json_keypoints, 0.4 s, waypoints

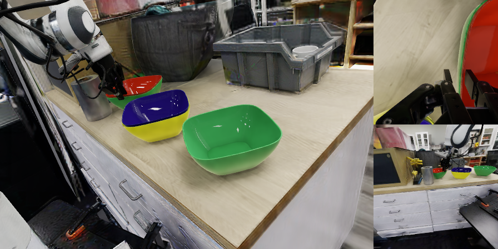R 523 207 101, 27 5 -96, 93 24 27, 24. Camera -14 -418 356, 72 51 -48, 47 -86 -20
{"arm": {"points": [490.9, 201.0, 216.7, 502.2, 201.3, 95.2, 543.2, 212.0, 107.1]}}

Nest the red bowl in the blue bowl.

{"arm": {"points": [499.0, 206.1, 215.3, 511.2, 209.1, 94.0, 552.2, 219.9, 106.4]}}
